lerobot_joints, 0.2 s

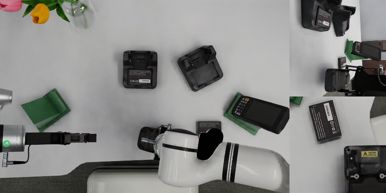R joints 61 107 -151 -76 -119 -69 4, 252 -48 68, 0 4 -100, -97 25 1, 55. L joints -31 -86 137 36 32 81 -139, 275 131 181, -3 -91 -42, -1 -42 91, 56. Camera 296 -4 878, 10 -1 -99, -3 -100 0
{"right_j1.pos": 61.1, "right_j2.pos": 107.4, "right_j3.pos": -151.5, "right_j4.pos": -75.6, "right_j5.pos": -119.2, "right_j6.pos": -69.3, "right_j7.pos": 3.6, "right_grip.pos": 90, "left_j1.pos": -31.4, "left_j2.pos": -86.1, "left_j3.pos": 136.6, "left_j4.pos": 35.6, "left_j5.pos": 31.9, "left_j6.pos": 81.4, "left_j7.pos": -138.6, "left_grip.pos": 91}

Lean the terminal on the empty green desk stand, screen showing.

{"right_j1.pos": 58.1, "right_j2.pos": 106.0, "right_j3.pos": -148.8, "right_j4.pos": -78.4, "right_j5.pos": -120.9, "right_j6.pos": -70.0, "right_j7.pos": 16.0, "right_grip.pos": 23, "left_j1.pos": -31.4, "left_j2.pos": -86.1, "left_j3.pos": 136.6, "left_j4.pos": 35.6, "left_j5.pos": 31.9, "left_j6.pos": 81.4, "left_j7.pos": -138.6, "left_grip.pos": 92}
